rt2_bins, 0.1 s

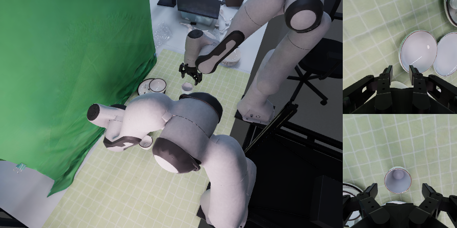R 386 -252 135, 1 0 -100, -98 19 -1, 85. L 535 163 101, -14 -35 -93, -36 -86 38, 32. Camera 134 501 1061, 23 -46 -86, -90 -45 0

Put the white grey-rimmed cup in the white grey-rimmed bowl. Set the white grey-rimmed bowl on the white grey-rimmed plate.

0 129 129 125 128 128 127 0 130 127 126 127 128 130 160
